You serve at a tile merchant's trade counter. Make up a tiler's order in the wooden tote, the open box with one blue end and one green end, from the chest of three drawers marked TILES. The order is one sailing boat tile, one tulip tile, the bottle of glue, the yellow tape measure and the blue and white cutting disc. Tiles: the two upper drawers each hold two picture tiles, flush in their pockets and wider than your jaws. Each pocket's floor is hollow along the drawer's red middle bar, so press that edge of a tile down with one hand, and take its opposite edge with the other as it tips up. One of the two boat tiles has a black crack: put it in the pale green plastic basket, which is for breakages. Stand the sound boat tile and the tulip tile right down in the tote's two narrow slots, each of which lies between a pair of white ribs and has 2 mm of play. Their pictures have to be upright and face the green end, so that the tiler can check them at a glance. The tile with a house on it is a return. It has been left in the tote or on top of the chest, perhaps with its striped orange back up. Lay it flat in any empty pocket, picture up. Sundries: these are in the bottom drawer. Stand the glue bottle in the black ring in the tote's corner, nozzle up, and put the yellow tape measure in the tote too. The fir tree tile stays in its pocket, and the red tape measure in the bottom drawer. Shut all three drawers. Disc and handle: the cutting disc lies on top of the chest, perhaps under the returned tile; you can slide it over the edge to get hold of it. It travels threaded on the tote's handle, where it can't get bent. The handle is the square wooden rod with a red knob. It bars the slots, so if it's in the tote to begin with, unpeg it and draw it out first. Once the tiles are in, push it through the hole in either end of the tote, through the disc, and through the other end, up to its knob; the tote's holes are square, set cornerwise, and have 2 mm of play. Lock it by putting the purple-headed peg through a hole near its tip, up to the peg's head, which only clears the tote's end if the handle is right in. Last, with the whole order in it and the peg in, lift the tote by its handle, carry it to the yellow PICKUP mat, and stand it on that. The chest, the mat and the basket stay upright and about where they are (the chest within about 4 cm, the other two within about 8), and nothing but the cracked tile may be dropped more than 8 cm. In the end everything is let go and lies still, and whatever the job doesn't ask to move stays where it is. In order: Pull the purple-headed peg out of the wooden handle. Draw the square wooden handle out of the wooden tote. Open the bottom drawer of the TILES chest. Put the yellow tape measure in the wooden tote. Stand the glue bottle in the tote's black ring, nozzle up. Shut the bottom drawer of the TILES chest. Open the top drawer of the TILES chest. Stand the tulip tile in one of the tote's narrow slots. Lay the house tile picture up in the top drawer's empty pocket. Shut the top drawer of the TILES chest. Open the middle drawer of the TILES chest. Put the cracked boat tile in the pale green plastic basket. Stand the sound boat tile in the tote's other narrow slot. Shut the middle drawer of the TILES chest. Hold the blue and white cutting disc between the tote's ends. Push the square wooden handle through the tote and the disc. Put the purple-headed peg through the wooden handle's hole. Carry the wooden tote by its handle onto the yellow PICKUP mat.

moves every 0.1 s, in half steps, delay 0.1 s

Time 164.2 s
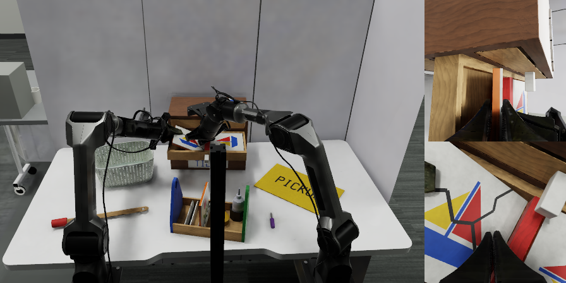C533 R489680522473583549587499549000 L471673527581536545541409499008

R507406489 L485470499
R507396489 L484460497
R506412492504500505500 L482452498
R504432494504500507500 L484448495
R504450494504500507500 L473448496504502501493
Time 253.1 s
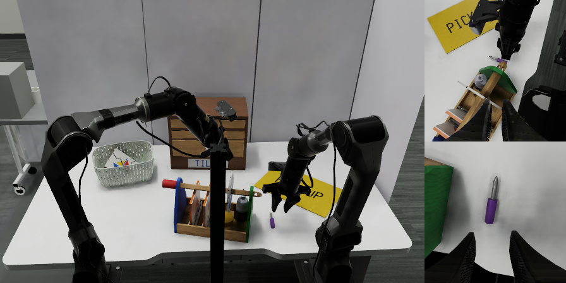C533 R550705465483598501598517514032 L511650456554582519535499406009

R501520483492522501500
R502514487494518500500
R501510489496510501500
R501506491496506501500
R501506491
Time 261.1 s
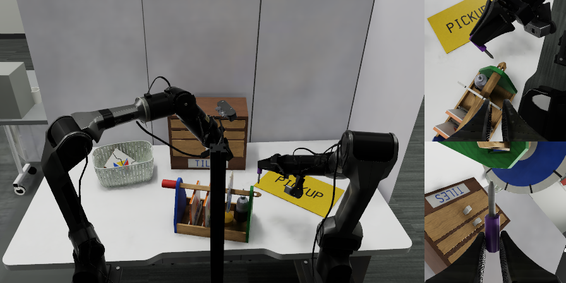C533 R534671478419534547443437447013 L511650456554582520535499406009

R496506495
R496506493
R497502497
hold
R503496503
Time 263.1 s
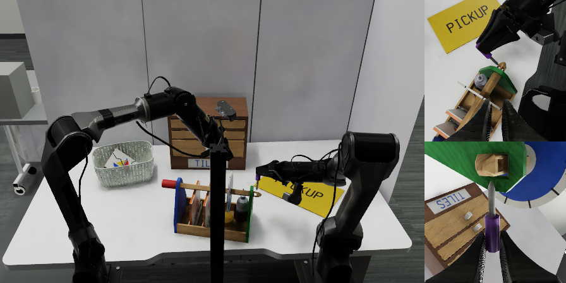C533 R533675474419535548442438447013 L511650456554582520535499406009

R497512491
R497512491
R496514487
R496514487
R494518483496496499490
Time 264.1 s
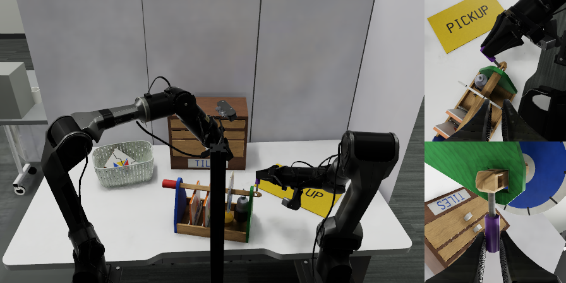C533 R533677472419533549442438447013 L511650456554582520535499406009

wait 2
R501494508497498499490
R501486516
R504478524495496497490
R502476525495494497490
R501484516497496497490
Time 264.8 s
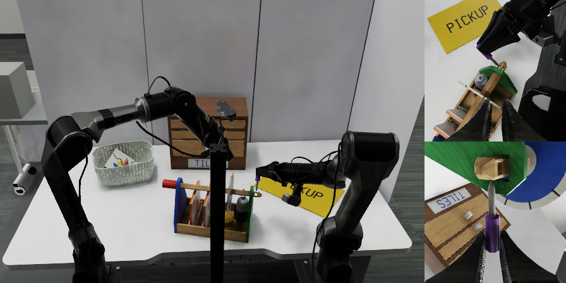C533 R533675475419534548443437447013 L511650456554582520535499406009

R501492508
hold
hold
hold
hold
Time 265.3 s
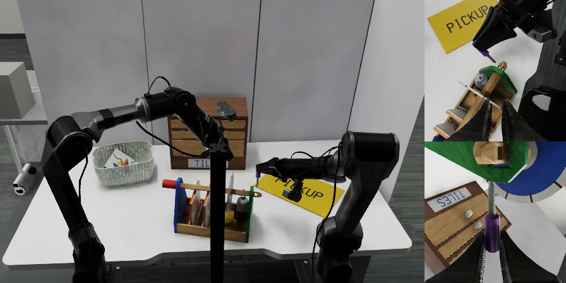C533 R533673476419535547442437448013 L511650456554582520535499406009

hold
hold
hold
hold
R499502496498498501490
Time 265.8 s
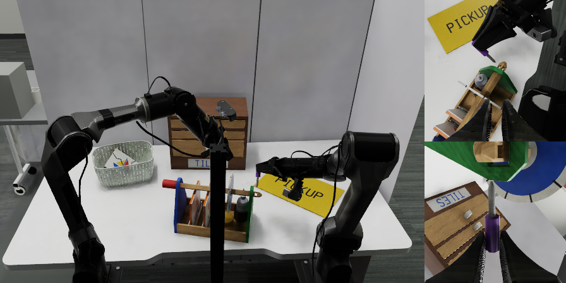C533 R533673476419535547442438447013 L511650456554582520535499406009

R500502494
R499504492
R497504492
R497504492
R497504492
R499508490
R497512486
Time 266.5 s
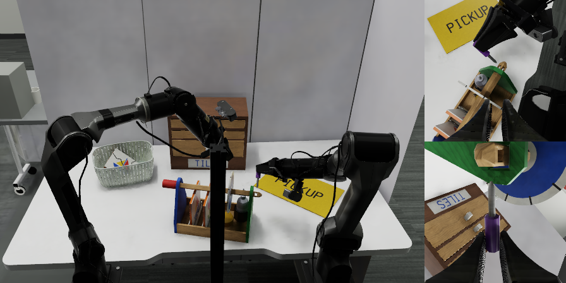C533 R533674476419536546442438447013 L511650456554582520535499406009

R497512486
R496510487
R496510487
R496510489
R496510487
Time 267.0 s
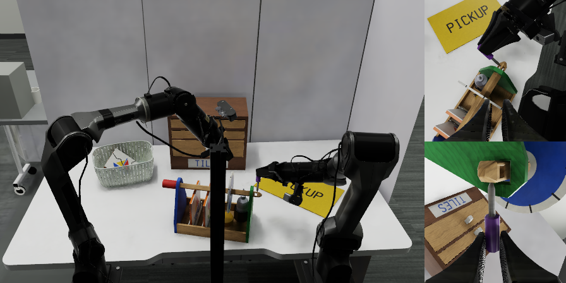C533 R533676474419537546442438447013 L511650456554582520535499406009

R495514485
R495514485
R495516480
R495520480
R495520480
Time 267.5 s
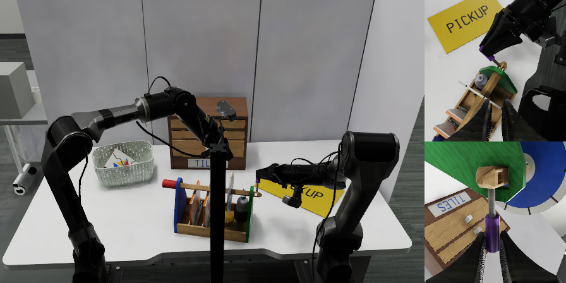C533 R532676473419535547442438447013 L511650456554582520535499406009

R495524479
R497526478
R497526478495498497490
R497528478493498498490
R497528478494498500490
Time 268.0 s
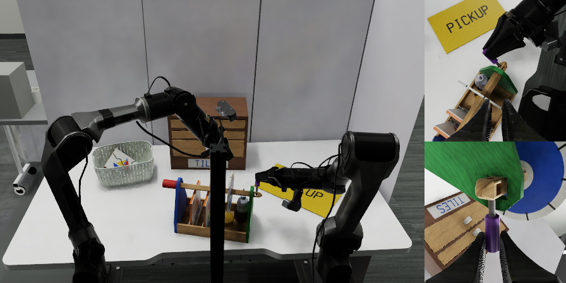C533 R532678471419534548442439446013 L511650456554582520535499406009

R497528478494498500490
R497522484
R498516488
R499512490
R499512492
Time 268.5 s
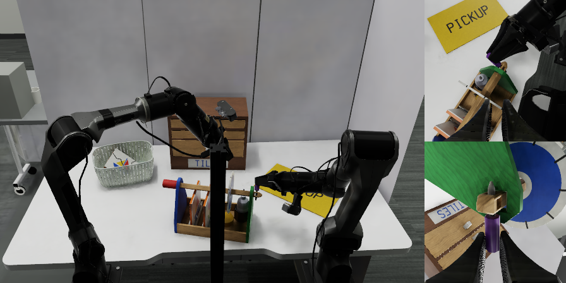C533 R532680469419535546443438446013 L511650456554582520535499406009

R499512492
R499510492
R499506496
R499504498
hold
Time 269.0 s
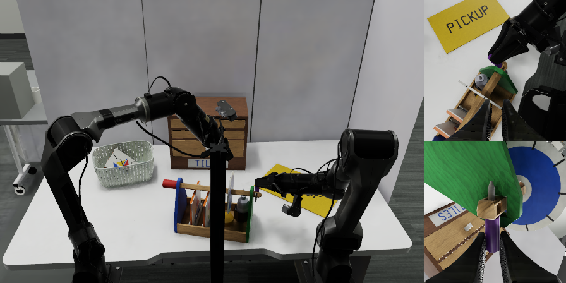C533 R532681468419535546443437447013 L511650456554582520535499406009

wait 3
R499502498500500500514 L496474512505496496500
R499502498500500500512 L489446525508490491500
R499502498499500498509 L484426535511486488500
R501496504 L482440527508488491500
R502496506 L477438525508488491500
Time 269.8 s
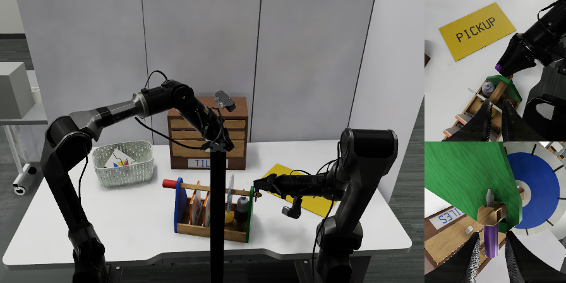C533 R531682467418536545443437448023 L511642460557578525539502408009

R502496506 L473434526508486491500
R502496506 L470420529509484489500
R502496506 L474438522506486492500
R512490498 L471438520506486492500
R523486492501502502500 L467434522508484491500
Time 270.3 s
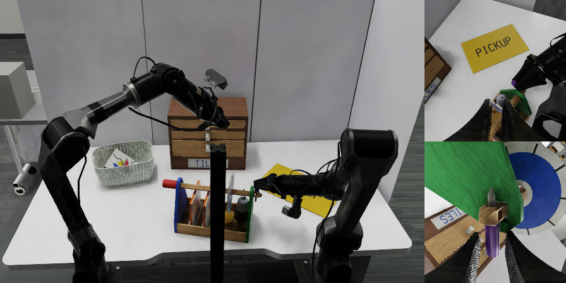C533 R532682468419537546442437448023 L508629466560572535547504412009

R526482485 L462422525509484489500
R516484484 L468440519508488491500
R511478490494504508500 L478466510503492495500
R513472496489512510500 L485488501
R508466506482522517500 L489496498
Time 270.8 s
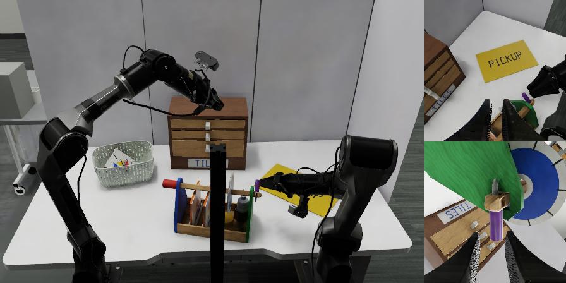C533 R536679466421537548441436451023 L504619470561567543554505416009

R501462516477528520500 L489498499
R499464522474532524507 L489496499
R498460524475536525507 L491496499
R495460523475536527500 L493496498
R493460523474536530500 L496496499
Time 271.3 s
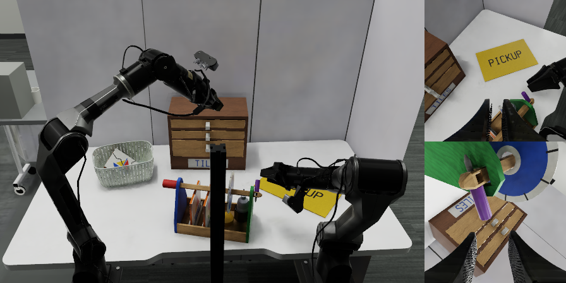C533 R536673469427537557441424473030 L504619470561567543554504416009

R489460523472536530500 L496498499
R484460522472534529500
R476458523469534527500
R468458524467534526500
R455456522466534524500
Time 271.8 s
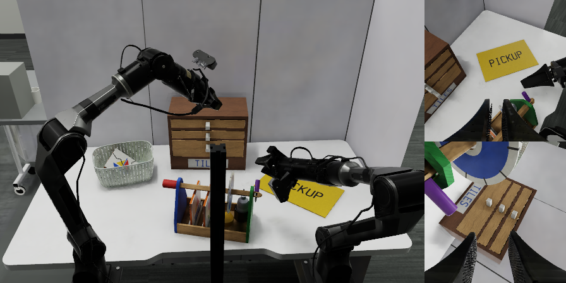C533 R532666473435538566451413502030 L503618470561567543554504416009

R445456519464532525500
R436462511465530522500
R430470505465530522500
R448480503478522516500
R446486497481522513500
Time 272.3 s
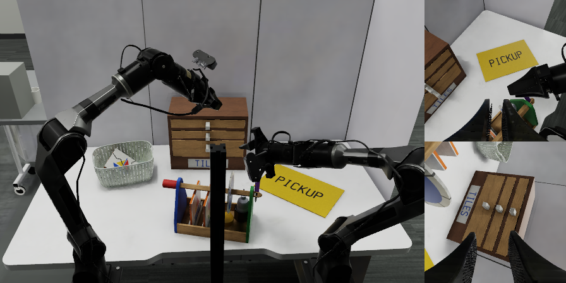C533 R520657475442544569468410530030 L503618470561567543554504416009

R437490490479520511500
R448492490482516510500
R450504483478520510500
R445514474473522509500
R439528464469526508500
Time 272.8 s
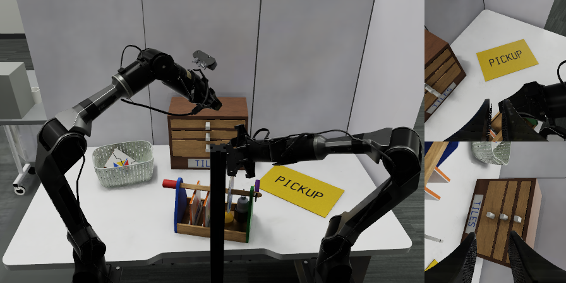C533 R508656472447549570478413545030 L503618470561567543554504416009

R445538464467530507500
R461550467470532506500
R471556472472532505500
R485562480474532505500
R493560485478530503500
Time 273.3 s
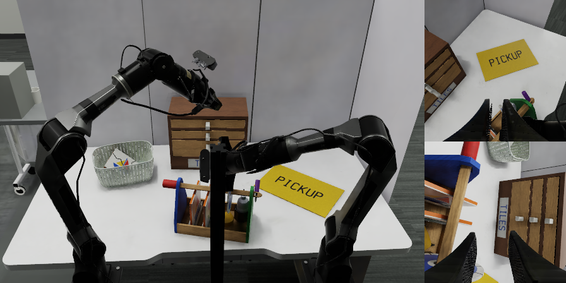C533 R499665465459561568493424564030 L503618470561567543554504416009

R497542492486520503500
R503536497488518502500
R506534500491516503500
R506536500490516501500
R506530498492512501500
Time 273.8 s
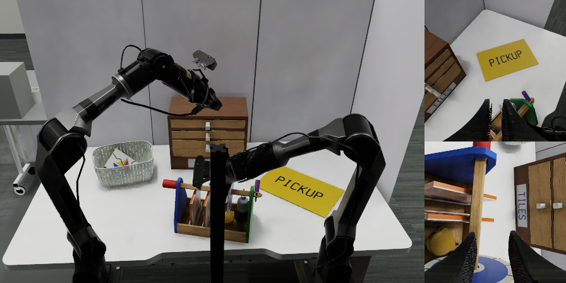C533 R499673463468567567505430571030 L503618470561567543554504416009

R508530499493510498500
R508528499493510498500
R511528501493510498500
R511528501495508497500
R511528501495508497500
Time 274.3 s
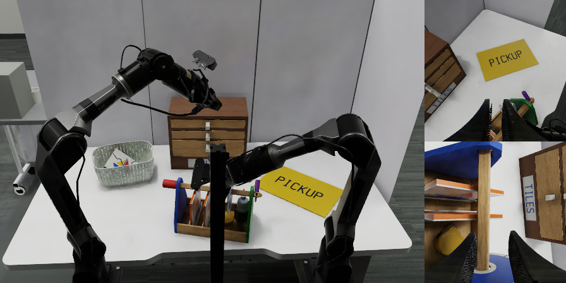C533 R500676463472569567510433574030 L503618470561567543554504416009

R511528501495508497500
R509522501497506497500
R507516502
R507512502
R505512503
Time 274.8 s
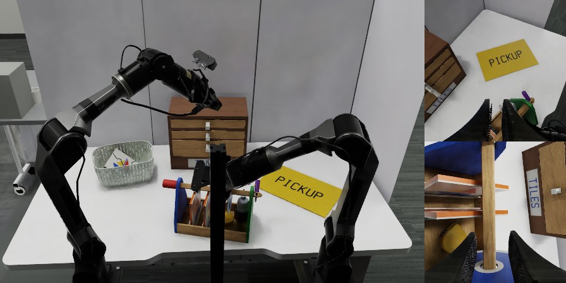C533 R501679463474570566513435574030 L503618470561567543554504416009

R505512503
R504512501
R504508501
R503504501
hold
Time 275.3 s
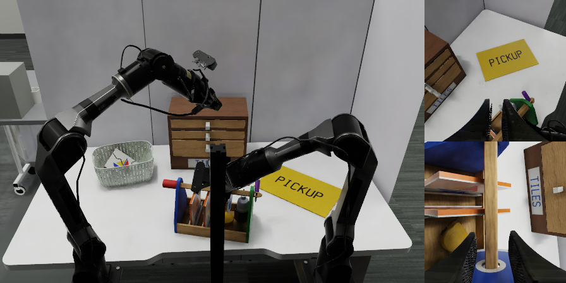C533 R501680463475571566513435575030 L503618470561567543554504416009

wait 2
R496514512498500501500
R491530524
R485536530
R481532532
R482524527
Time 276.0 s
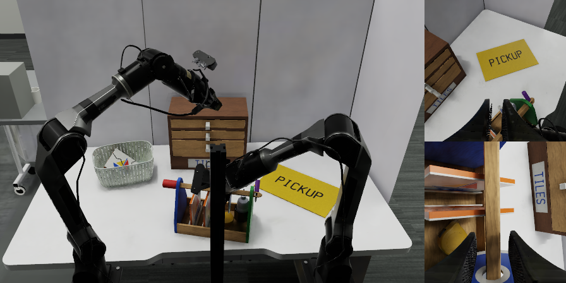C533 R501685467478572565513436575030 L503618470561567543554504416009

R483520525
R489510517
R491502510
R491496503
R492496503
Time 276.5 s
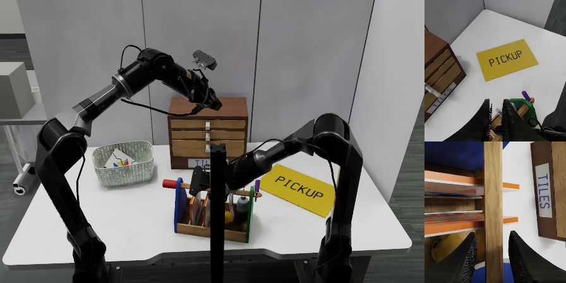C533 R500689470477572565513436576030 L503618470561567543554504416009

R492496503501498502470
R492494503501498502470
R494496500501498502485
R495498497500498500486
R495498497500498500486
R496498499
R496498499
R496484499
R498470501
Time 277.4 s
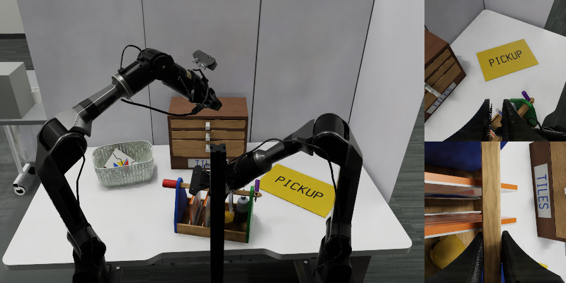C533 R500689470477572565513436575015 L503618470561567543554504416009

R498452501
R501438502
R503418503
R503400508508500504490
R513392521513504506490
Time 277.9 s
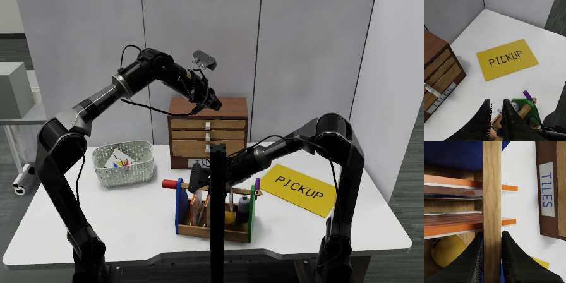C533 R500687469480576562510439579015 L503618470561567543554504416009

R524390532516508509490
R542400549520510510490
R558414560522514509490
R553428556522512507490
R557436557520512504490
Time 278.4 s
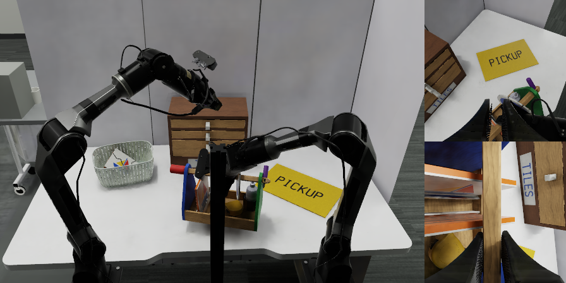C533 R507677474483573566515436575015 L503618470561567543554504416009

R560438560520510504490
R555438557519508506490
R558440559519506506490
R558442560517506507490
R548444555515502508490
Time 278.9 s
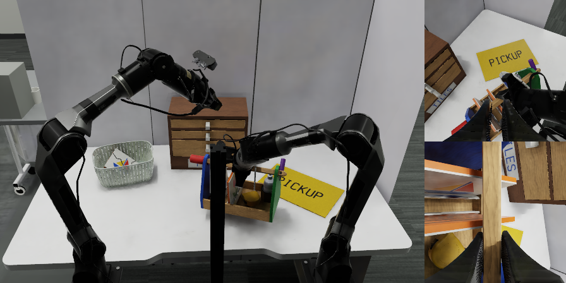C533 R520676483492572569520433571015 L503618470561567543554504416009

R551442557515504508490
R557442557513504508490
R551442550513504508490
R557442548513506508490
R561444549513510508490
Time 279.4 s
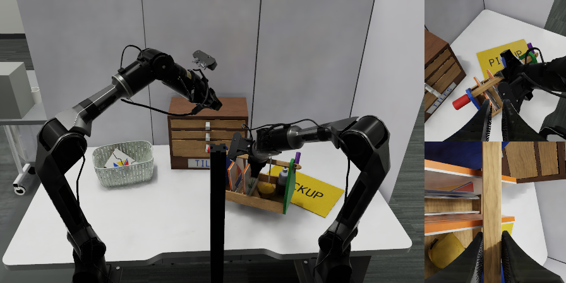C533 R533676493497572570524433570015 L503618470561567543554504416009

R551444544514508510490
R557442544515514508490
R563442544517516507490
R556442540517516507490
R561442543517518507490
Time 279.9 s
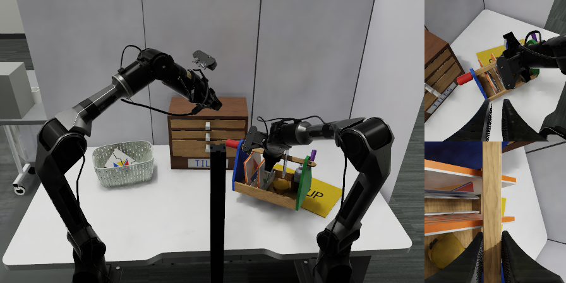C533 R547676500505572569533434567015 L503618470561567543554504416009

R566444545518520504490
R555444543518516504490
R556448547518516504490
R557452550518514504490
R548450549518512504490
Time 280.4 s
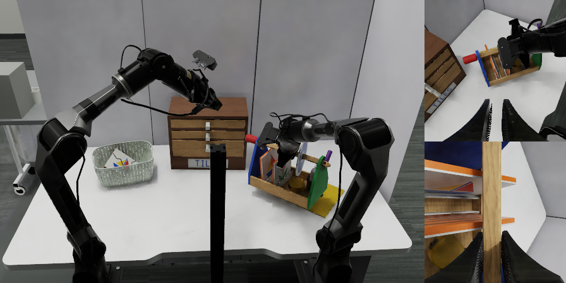C533 R561677504516572567543434561015 L503618470561567543554504416009

R543452547520508502490
R536452545520504502490
R529452543520502502490
R524450540520502502490
R516448535520500502490
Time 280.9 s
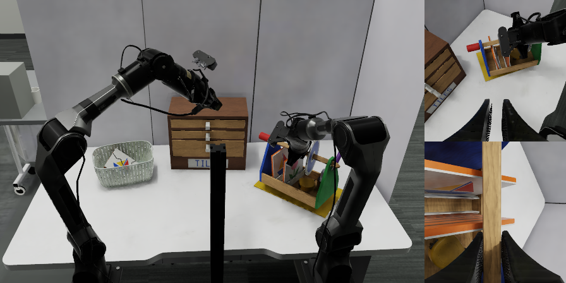C533 R571679509521572566547434558015 L503618470561567543554504416009

R509448533520498502490
R504450530520498502490
R503454528518498502490
R505458528518498502490
R506460525518498502490
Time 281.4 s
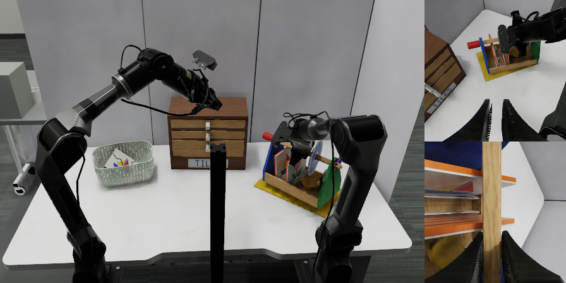C533 R574681511522572566549433556015 L503618470561567543554504416009

R504458524517498501490
R501454521517498501490
R499450522515498501490
R498448520515498501490
R498448520517498501490
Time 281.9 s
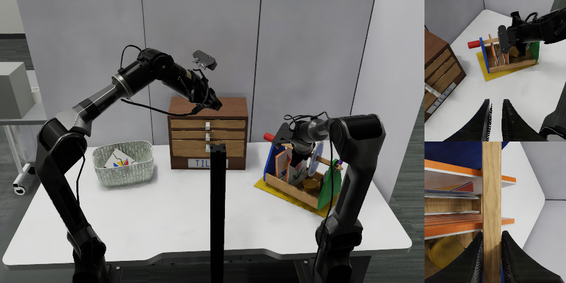C533 R575683511522572566549433556015 L503618470561567543554504416009

R498446520517498501490
R498450518515498501490
R499458515513498502490
R499472509509498501490
R499488503
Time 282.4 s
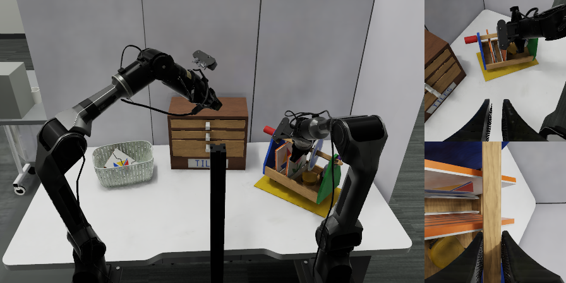C533 R574677514521568570549430552015 L503618470561567543554504416009

hold
hold
hold
R500516500
R500530500
R500542500
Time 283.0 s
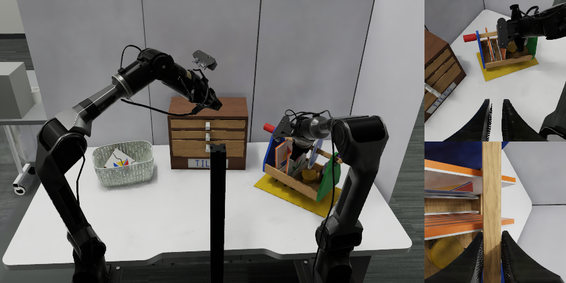C533 R574676514521566572549429551015 L503618470561567543554504416009

R499552498
R501554497
R505552496
R507546496495504497490
R509540495495504497490
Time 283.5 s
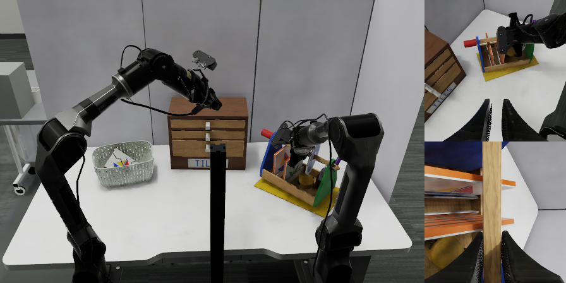C533 R573683515518566573549430551015 L503618470561567543554504416009

R511538494497506497490
R513538494497506497490
R512532492495506497490
R513528489496508499490
R514528487494510500490
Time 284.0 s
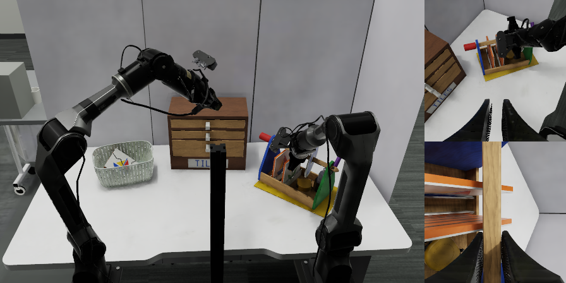C533 R572686516517565574546428552015 L503618470561567543554504416009

R514528487494510502490
R514528487494510500518
R514526487494510500518
R513524487494510500513
R510526486493506498500
